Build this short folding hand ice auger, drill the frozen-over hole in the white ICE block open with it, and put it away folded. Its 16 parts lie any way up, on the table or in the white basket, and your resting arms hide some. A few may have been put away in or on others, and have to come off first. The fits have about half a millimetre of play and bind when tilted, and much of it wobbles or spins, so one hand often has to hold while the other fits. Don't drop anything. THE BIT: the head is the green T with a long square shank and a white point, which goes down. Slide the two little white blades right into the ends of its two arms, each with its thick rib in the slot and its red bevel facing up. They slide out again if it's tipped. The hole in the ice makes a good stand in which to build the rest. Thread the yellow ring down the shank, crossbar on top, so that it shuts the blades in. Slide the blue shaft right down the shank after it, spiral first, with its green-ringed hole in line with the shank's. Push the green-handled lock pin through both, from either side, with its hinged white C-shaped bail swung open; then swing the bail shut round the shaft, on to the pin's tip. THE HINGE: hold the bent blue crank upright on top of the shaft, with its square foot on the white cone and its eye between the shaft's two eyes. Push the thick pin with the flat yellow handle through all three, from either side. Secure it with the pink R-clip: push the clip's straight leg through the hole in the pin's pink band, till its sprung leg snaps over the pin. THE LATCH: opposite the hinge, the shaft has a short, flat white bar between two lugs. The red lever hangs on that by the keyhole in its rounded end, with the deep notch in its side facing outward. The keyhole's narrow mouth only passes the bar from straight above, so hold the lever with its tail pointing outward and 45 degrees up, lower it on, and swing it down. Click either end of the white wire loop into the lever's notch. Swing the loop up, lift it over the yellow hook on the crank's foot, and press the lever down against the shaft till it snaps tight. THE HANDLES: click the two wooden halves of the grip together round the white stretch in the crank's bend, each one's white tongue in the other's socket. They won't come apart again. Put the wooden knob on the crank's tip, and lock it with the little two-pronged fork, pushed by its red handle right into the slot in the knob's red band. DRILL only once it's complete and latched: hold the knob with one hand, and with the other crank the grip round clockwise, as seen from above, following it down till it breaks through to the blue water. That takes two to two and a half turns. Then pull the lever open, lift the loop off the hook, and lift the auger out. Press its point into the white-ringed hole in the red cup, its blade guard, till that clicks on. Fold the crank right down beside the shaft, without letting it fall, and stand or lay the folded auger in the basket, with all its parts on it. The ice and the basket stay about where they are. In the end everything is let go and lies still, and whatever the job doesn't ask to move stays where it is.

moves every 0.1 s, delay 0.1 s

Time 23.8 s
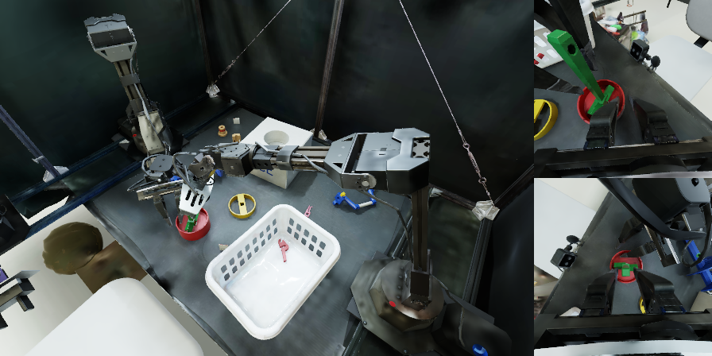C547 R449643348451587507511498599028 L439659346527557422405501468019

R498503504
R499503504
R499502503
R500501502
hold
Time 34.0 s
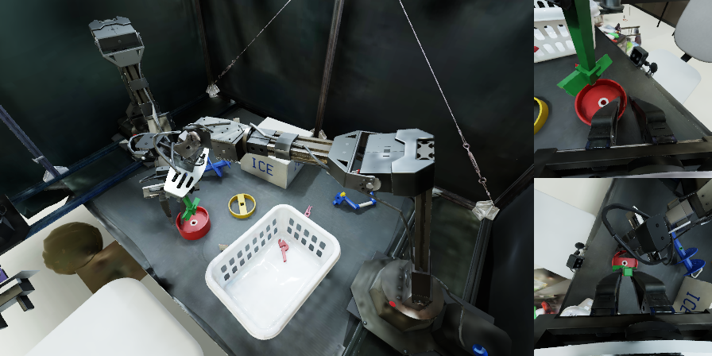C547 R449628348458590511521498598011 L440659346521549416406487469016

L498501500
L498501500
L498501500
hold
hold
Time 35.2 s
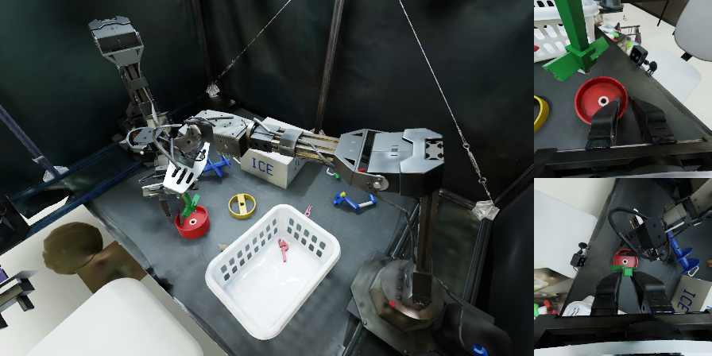C547 R451622347457589511521498598011 L439659348521550416406488469016

R519471522503510505490 L499483518
R520476523502510505490 L500483514
R522479523502510504490 L505481511498498501525
R523479522502510504490 L509479509497495503525
R523480521502510504490 L512479509497494503514
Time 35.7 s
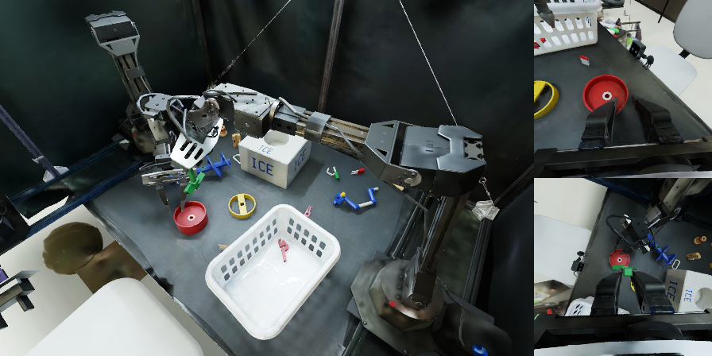C547 R457608354450584521533496594011 L438656356521553418407485467033

R524480521502511505490 L517482506498491504500
R525479521503511505490 L522484503498489505500
R525482520502510504490 L523484499498488505500
R527482519502510504490 L526482497497487505500
R528482519502511505490 L527482495497486505500
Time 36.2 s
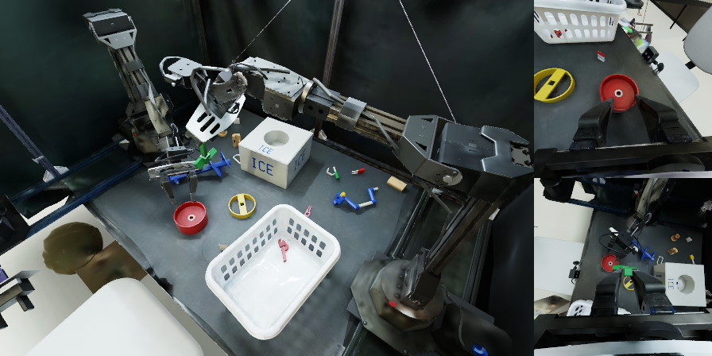C547 R465595361446578531545495589011 L443654360527556422414478454041

R526483518502511504490 L528481495496487505500
R527484517502511504490 L527481495496487505500
R529484516502510505490 L528481495496486505500
R528485516502510505490 L526482494496487504500
R529485516502511505490 L525482494495487504500
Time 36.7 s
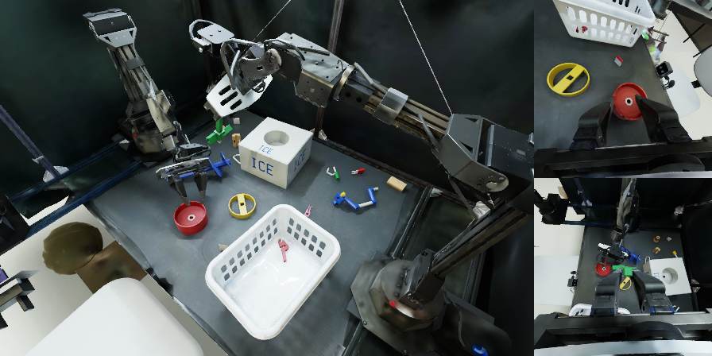C547 R477581368443569544559497581011 L453651360537560429430468436041

R529486515502511505490 L525483494495486505500
R527488514502510504490 L524484494495487505500
R528488513502510504490 L525485495495485507500
R529489512502510504490 L528485494495482508500
R519498510501507502490 L528485494495481509500
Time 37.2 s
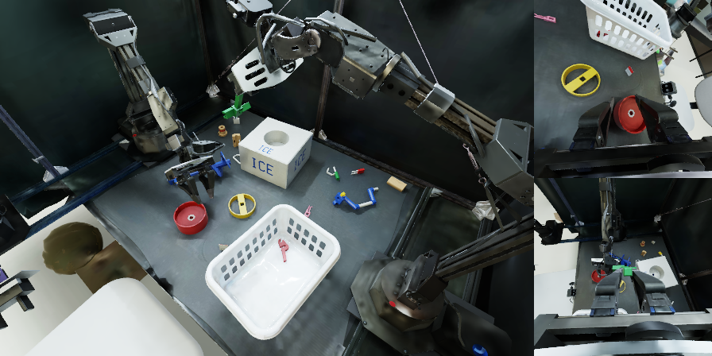C547 R489568371443560556570500572011 L461649360545562436450458424041

R509508509500504499490 L526485493494481510500
R501515507498502497490 L524485493493481510500
R499516506498501497490 L523485492493481510500
R499515506498501497490 L522485491493481510500
R499516506497501497490 L521484491493482509500
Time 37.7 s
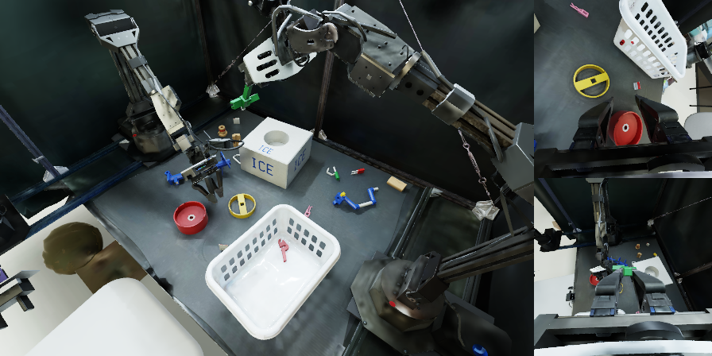C547 R493565372443557559572500569011 L470647359551568448484447416041

R499513506498501498490 L519485491493483509500
R499510504 L517486490493483509500
R499505502 L515486489493482510500
R499503501 L513487488493483510500
L511486486493483510500
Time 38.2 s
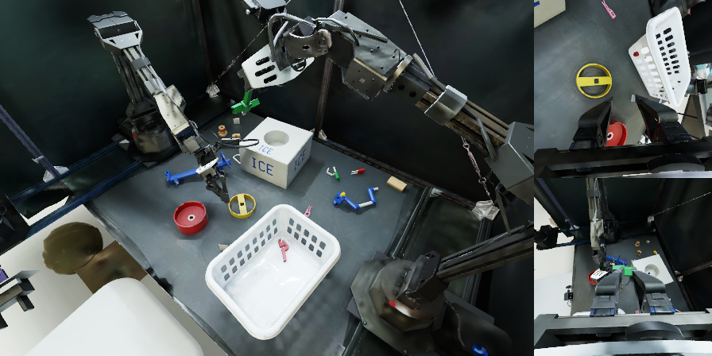C547 R493569374445559559573500569011 L476646358552574458519442421041

L510488486493483510500
L509487484492483510500
L507487484492484510500
L505488483493484511500
L504489483493484511500
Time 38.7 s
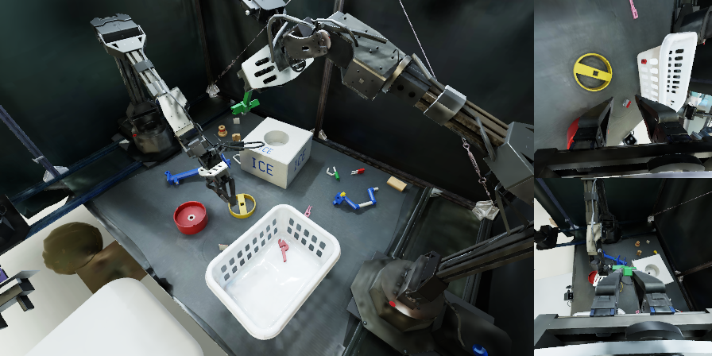C547 R493569374445559559573500568011 L478647355547582467551444435041

L502489482493484511500
L502489481493484511500
L500489480493484512500
L498490479493484512500
L497491478493484512500
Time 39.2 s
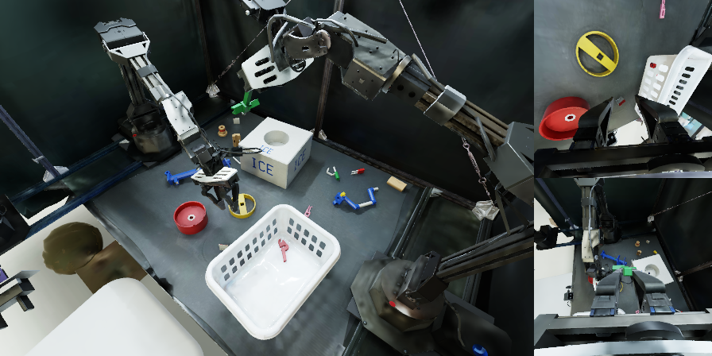C547 R493569374445559559573500568011 L477648350537589473577454456041

L495491477493485512500
L494492476494485513500
L493494476495485514500
L492497475495486513500
L493497475495488511500
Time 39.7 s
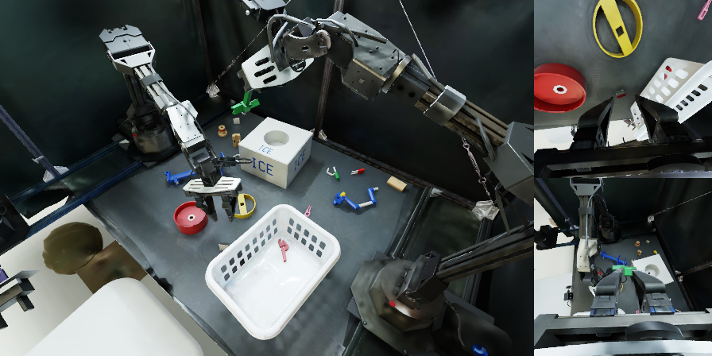C547 R493569374445559559573500568011 L474651343522595476594473480041

L495496479495492507500
L499496483496495503500
L503497487497497501500
L503496488497498500500
L504495489497499499500
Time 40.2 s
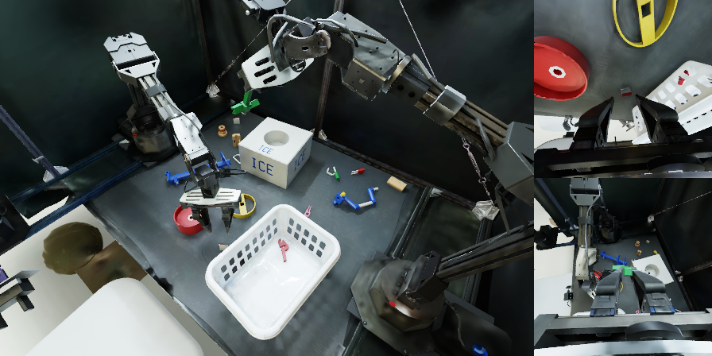C547 R493569374445559559573500568011 L471656338513596476598484491041

L504493489497499498500
L504493488496499498500
L504493488496499498500
L504492488496499498500
L504489490497499498500
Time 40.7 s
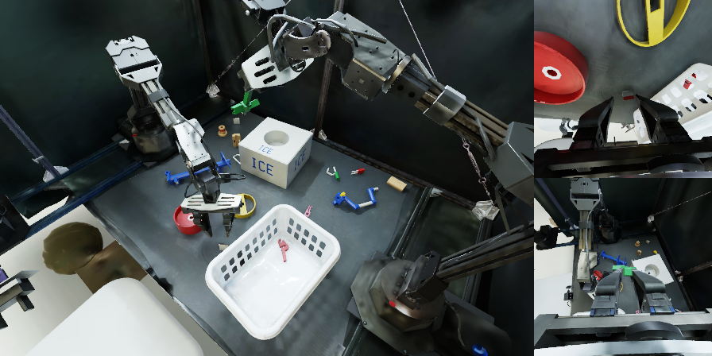C547 R493569374445559559573500568011 L471659337512596477599486492041

L504487491497500497500
L504485491497500497500
L505486492497500497500
L505486492497500497500
L504486492497500497500
L503488494497500498500
